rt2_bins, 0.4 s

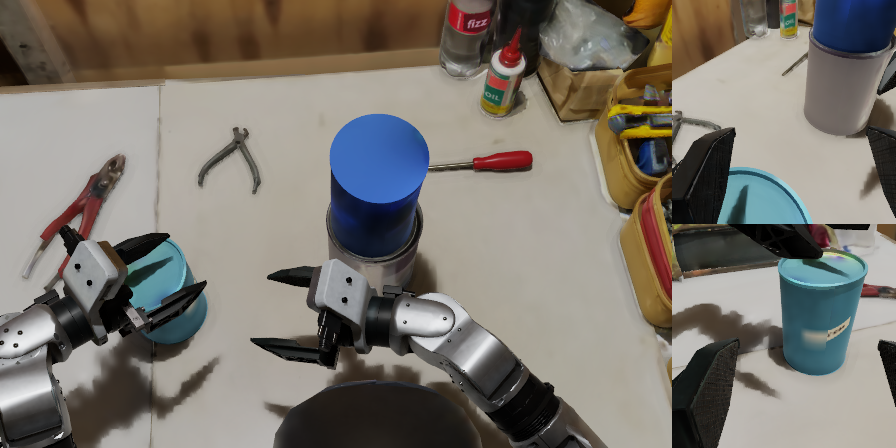R 257 95 152, 20 96 -21, 98 -21 -3, 65. L 301 188 175, 61 -75 -25, -78 -63 0, 64. Camera 7 24 864, 44 0 -90, 0 -100 -1

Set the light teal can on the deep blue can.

0 135 142 125 124 130 131 57 122 145 123 127 129 130 58
